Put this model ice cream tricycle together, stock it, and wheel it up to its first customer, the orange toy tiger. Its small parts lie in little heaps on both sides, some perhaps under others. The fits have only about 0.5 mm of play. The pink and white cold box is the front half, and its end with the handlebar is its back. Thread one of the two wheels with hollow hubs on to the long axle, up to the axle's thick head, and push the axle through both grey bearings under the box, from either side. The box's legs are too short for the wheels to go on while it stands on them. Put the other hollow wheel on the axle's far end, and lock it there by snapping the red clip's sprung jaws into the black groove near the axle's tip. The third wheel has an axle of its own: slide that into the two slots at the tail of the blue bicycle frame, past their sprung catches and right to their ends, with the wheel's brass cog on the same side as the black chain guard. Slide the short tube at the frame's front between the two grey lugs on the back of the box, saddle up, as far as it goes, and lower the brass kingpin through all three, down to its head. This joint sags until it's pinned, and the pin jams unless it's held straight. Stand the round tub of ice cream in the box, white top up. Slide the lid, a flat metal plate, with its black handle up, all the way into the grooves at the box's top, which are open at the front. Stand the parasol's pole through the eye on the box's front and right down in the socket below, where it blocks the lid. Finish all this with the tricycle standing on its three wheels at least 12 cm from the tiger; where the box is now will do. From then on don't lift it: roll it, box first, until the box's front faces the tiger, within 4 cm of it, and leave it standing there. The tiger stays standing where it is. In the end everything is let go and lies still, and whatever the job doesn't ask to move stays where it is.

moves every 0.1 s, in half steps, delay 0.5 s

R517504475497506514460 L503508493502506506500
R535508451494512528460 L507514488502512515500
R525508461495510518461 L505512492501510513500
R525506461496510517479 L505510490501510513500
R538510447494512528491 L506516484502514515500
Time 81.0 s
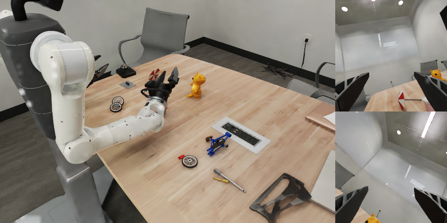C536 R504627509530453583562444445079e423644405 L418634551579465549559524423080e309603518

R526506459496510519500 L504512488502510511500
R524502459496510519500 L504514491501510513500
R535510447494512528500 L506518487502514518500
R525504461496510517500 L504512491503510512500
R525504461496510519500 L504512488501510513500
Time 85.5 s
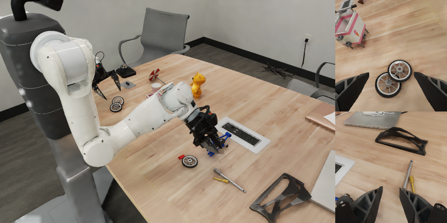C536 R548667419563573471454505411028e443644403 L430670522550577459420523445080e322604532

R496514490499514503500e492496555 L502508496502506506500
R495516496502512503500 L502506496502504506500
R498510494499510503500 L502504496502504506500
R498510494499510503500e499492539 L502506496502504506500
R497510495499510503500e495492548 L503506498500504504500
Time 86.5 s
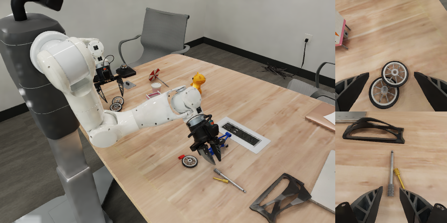C536 R546675414547575454430500429028e443643424 L432674519532584456410512457080e333612534

hold
hold
hold
hold
hold
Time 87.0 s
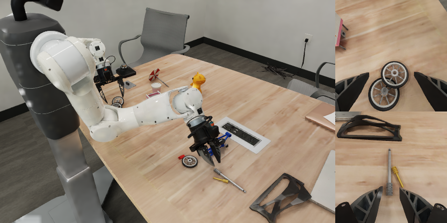C536 R545676413544576452427499431028e442641430 L432675519530584456410510459080e335612535

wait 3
R504516500 L501516497
R506530498 L500530496
R506530494501500502500 L497534495
R503524493e498496515 L497528495
R505518492e497494521 L501522494
R503518501 L503518493
R502512496 L504514495
R502510496 L502512496
R505508492 L502512496
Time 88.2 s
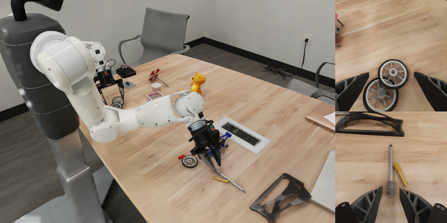C536 R547681413544576453427499431028e443641429 L432679518530585456410510458080e335613534

R503510493 L501512494
R503510493e500498507 L501512494
R501508494e499498510 L502510496
R500504500 L501506497
hold
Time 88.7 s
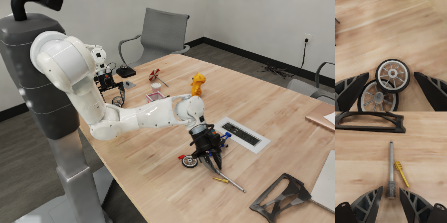C536 R547685412544577454428499431028e443641431 L432683517530585456410510458080e336614534

hold
hold
R501500502502498499472 L500502500500500500460
R500500500500498500472 L500500500500500500460
R497500499500500500485 L502500499500500500460
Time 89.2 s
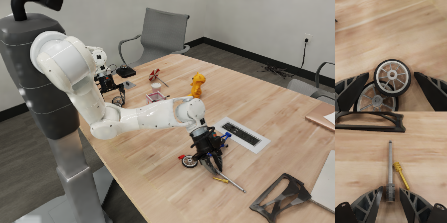C536 R548686411544577453427499431028e443641432 L433685517530585456410510458080e336615533

R497500499500500500487 L502500499500500500460
R497500499500500500487 L500500500500500500460
R500500500500500500487 L500500500500500500460
R500492500 L500492500
R500482500 L500482500
R501464502 L500464500
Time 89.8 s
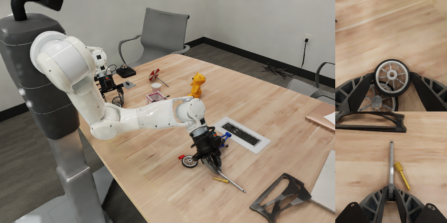C536 R548686411544577454428500431014e443641432 L433685517530585456410510458063e336615533

R504452502 L502450503
R505466504 L502466503
R504488502e503496512 L502488503
hold
hold
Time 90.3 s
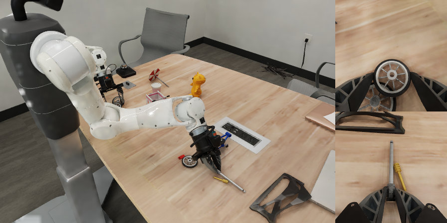C536 R547684411544577453428499431014e443641432 L432683516530584455410510458063e336615533

R503496501
R503496501
R503498501
hold
hold
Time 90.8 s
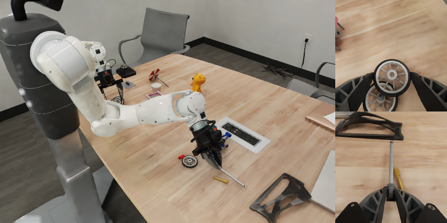C536 R548679411544577453428499431014e443640435 L433678516530585456410510458063e335613534

hold
R499492503493490493490 L515474493494492506490
R500484504484480486490 L526448486489482512490
R496492505487484491490 L529456489493488504490
R496490505489484490490 L526458488493488504490
R499482506485478484490 L530446483489480512490e529490519
R497490502488484489490 L527456487492488505490e523484521
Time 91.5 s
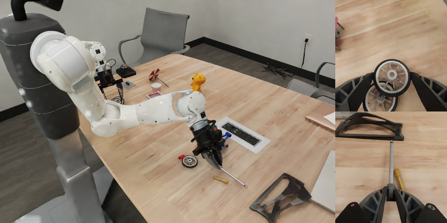C536 R548679411546576454429500430014e442640434 L433677516529585455410508457063e336613535

R498488501486484490490 L524460489494488506490
R503480505483478485490 L525452484491482513490
R498490504487484491490 L525458487492488505490
R497490502489484490490 L526458488492488505490e525482517
R500482507485478484490 L529448486489482512490e534476523
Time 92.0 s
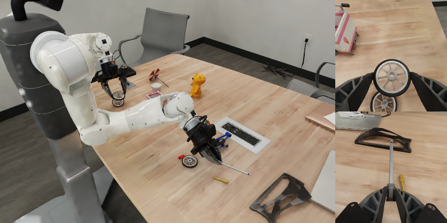C536 R548675413561565454441498419014e434643426 L439664513529583452418497443063e342613538

R497490502486484490490 L523462492495488508490
R496490505487482491490 L523464488493488507490
R499482506483478485490 L527450483489482512490
R497492502488484489490 L524458489494486506490e519440533
R497490507489484490490 L522466498495486508490
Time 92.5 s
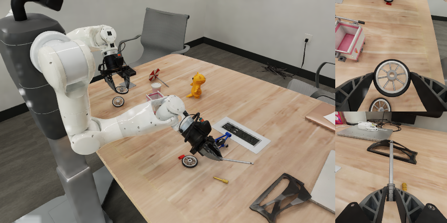C536 R549671414575552459455494411014e428645416 L445653510529581449427484433063e349610541

R498480508483478485490 L530456488489482512490
R494490506486484490490 L523466499495488510490e526406529
R487492513487482491490 L529474501494488509490e531434516
R484482527485476484490 L545468493488484510490
R486494516489484490490 L535478495493490504490
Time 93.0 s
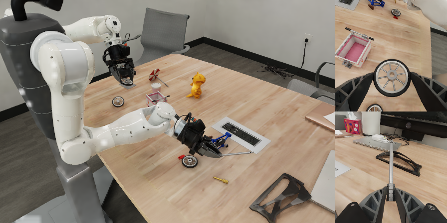C536 R548668415586539466468488406014e423644404 L452641506530579447438474426063e356600547

R478496526488484493490 L539486499492494503490
R471482540484478486490 L555482493484490505490e549480499
R476492532489484490490 L544486495488492503490e539472499
R472494534489486490490 L548494500491494501490
R462486548487480487490 L562496496485494502490
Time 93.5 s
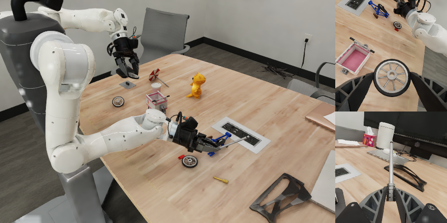C536 R546664419594524478483478404014e419642392 L460632504531576443451462422063e364582552

R461494544489482490490 L556494495486496500490
R463490543488484489490 L558496498486494500490e548482490
R459488550485480488490 L567494497483494499490e560478486
R463494545487482491490 L558500501488494500490
R461490544488482489490 L559500503487494501490
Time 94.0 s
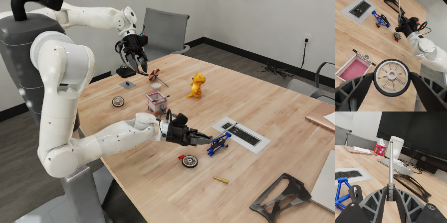C536 R540660428599512490494469405014e417639386 L472628502533570437457452424063e373578552

R457486551487480487490 L567496497481494500490
R461494544489484490490 L559498500486494500490e555490474
R463490545488484489490 L558498498486494500490e555488472
R457488551485480488490 L567498500487494501490
R461494544487482491490 L559502500488494500490
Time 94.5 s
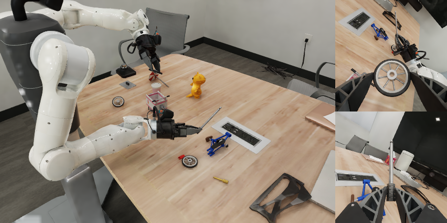C536 R531657440600501506506458410014e415637380 L487626501536560429460441430063e387577548

R461492544489482490490e496494493 L559502500487494501490
R461490546488482489490e497496495 L559500500484494501490
R462494541489484490490 L555502500488494500490
R477498524492490495490 L531506504496496500490
R481500519493492497490 L512510497
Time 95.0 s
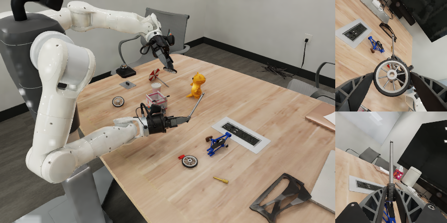C536 R522654451598493521514447416014e416635377 L502623499539549422462432438063e401577542

R481496522494492494490 L504516491498498501490
R481496522494492494490 L500514486
R485498517495492496490 L501510487e502494499
R488498515496494498490 L502506492e503490498
R489498512496496498490 L500512493
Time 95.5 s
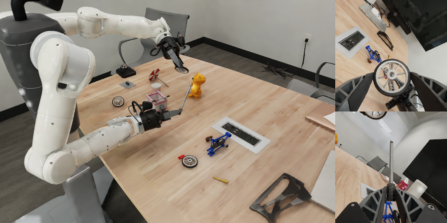C536 R514651462593487535520438424014e417634375 L515623498542541419465425444063e414581530

R490498511 L500510493
R492498510499496498490 L500508493
R490498511498496497490 L500508493
R490498511498496497490 L502506492
R493500507 L501506494497500499490
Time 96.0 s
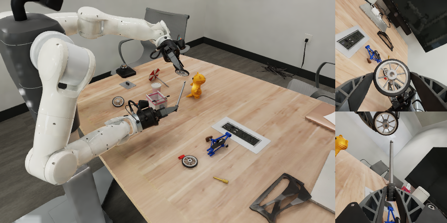C536 R510650466590485541522433429014e418634374 L515625496543540419466424445063e414581530

R497500502 L501504494
Le502494499
hold
L500504500
hold
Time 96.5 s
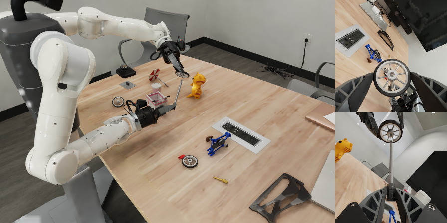C536 R508649468588484544522432430014e419634374 L515626495542540419465424445063e414581530

hold
hold
hold
hold
hold
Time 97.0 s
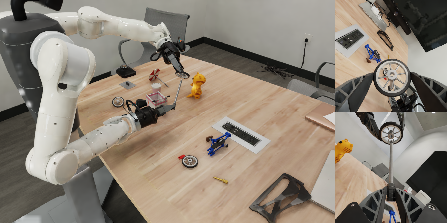C536 R508649469588484544522432430014e419634374 L515627495542539418465424446063e414581530

hold
L500502496
L500506493
L499506491503502501490
L497506492
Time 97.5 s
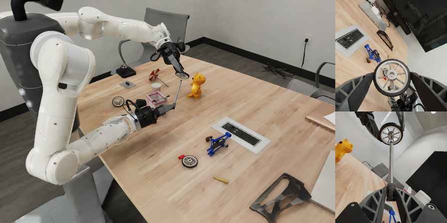C536 R508649469588484544522432430014e419634374 L515627494542539418465423446063e415581530

L498506494
hold
hold
hold
hold
L499502498
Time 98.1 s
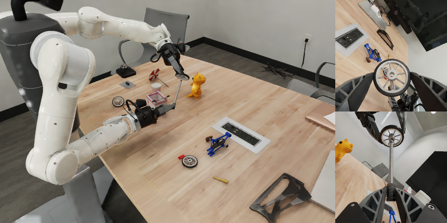C536 R508649469588484544522432430014e419634374 L515628493542540418465424445063e415581530

L498504497
L498504497
L499502498
L499502498
hold
L500500500
L502500499
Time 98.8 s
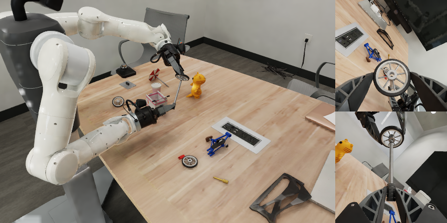C536 R508649469588484544522432430014e419634374 L515628492541540418465424445063e415581530

L500498500
L497498499
L498498501
L502500503e505490497
L502502499e505490497
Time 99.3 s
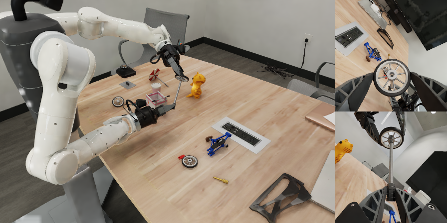C536 R508649469588484544522432430014e419634374 L515629492541540418465424445063e414581530

L497506495
L497504495
hold
hold
hold
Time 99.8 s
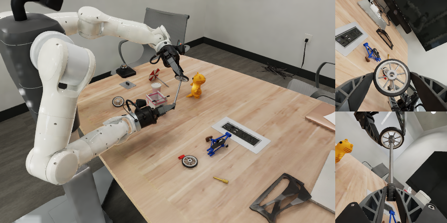C536 R508649469588484544522432430014e419634374 L515629491542539418465424446063e414581530

hold
L497506492
L495514484
L490522473
L487528468
L483532463
L483534459
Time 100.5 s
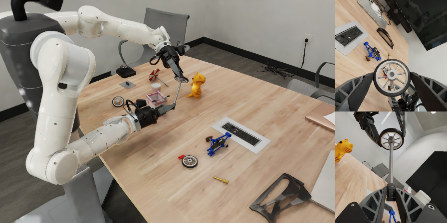C536 R508650469588484544522432431014e419634374 L514630491542540418465424445063e414580531

L484532460
L487526468
L489518476
L493510485
L494508487
